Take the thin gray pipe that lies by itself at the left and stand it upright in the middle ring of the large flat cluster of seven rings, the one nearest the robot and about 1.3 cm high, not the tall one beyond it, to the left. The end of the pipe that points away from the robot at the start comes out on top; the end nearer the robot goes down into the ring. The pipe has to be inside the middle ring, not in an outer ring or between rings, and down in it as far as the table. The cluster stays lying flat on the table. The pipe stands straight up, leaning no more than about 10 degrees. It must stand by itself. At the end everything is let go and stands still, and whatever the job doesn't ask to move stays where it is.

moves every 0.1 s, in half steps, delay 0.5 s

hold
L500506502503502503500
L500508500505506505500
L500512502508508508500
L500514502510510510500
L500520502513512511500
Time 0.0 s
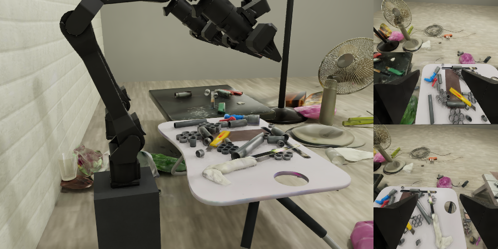C518 R551528457575562521528499404085 L531529535576563517522499403087

L499522504515514513500
L499526504516516517500
L497530505516518519500
L497530505519522520500
L497534505521524522500
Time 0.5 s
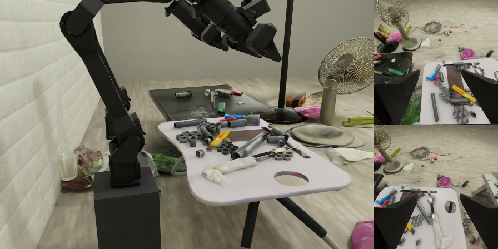C518 R551528457575562521528499404085 L531532535573567516516505401087

L495536505521528522500
L493538506522530524500
L493540506520532526500
L493540504521534528500
L489538505520536526500
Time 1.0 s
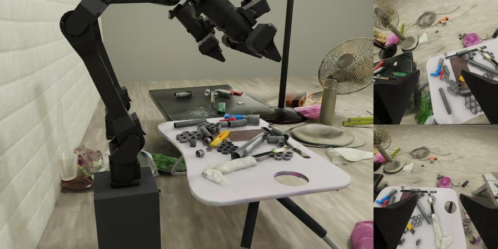C518 R551528457575562521528499404085 L530539537564575514498521402087

L489540505518540527500
L487542505517542529500
L486540503517544529500
L484538502516546527500
L482540502512548528500
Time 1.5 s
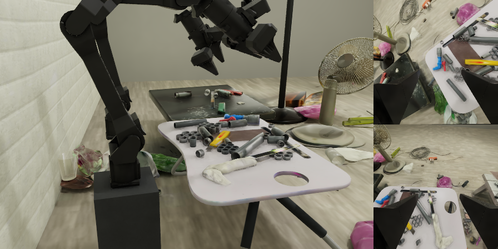C518 R551528457575562521528499404085 L528548538551585512466533412087

L482540502510550528500
L480538502508550529500
L480536500508550527500
L478534501506552525500
L478532501502554526500
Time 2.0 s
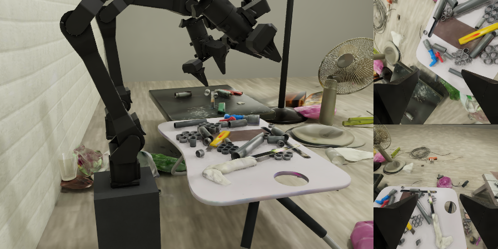C518 R551528457575562521528499404085 L524558539533594508428531437087

L477532499499552525500
L477530499497552523500
L475528497495552524500
L475526497493552522500
L475524497490550521500
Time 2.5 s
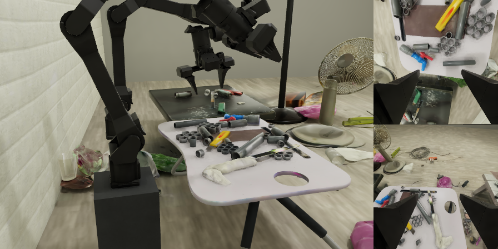C518 R551528457575562521528499404085 L519567539513599503404513477087

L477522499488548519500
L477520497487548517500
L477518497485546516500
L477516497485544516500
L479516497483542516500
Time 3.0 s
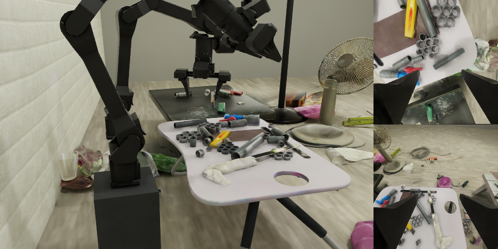C518 R551528457575562521528499404085 L513574539492600497403493521087

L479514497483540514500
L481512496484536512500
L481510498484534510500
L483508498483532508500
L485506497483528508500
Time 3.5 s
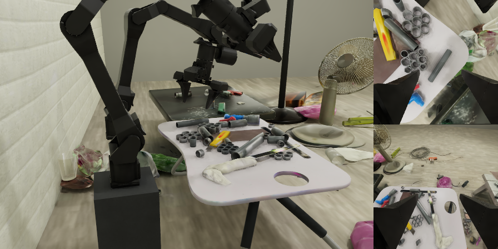C518 R551528457575562521528499404085 L508579538476597491420486559087

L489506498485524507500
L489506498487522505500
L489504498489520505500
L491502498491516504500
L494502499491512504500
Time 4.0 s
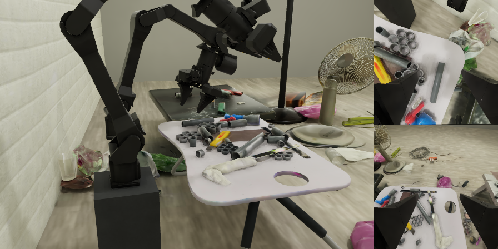C518 R551528457575562521528499404085 L504582537464592486443490581087

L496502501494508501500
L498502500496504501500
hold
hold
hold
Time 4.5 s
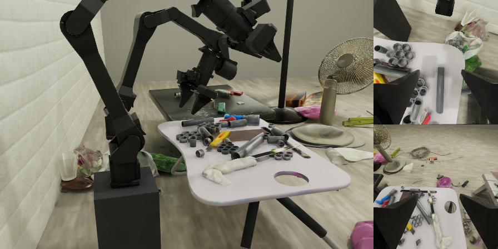C518 R551528457575562521528499404085 L501583536457588482457497590087

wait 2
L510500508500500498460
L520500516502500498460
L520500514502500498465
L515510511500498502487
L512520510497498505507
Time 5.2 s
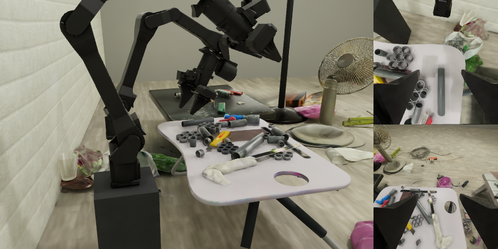C518 R551528457575562521528499404085 L501583535456588482460499592087

L514522509497498505500
L508526507495498507500
L503528503496498509500
L502530500496500511500
L500520498497500507500
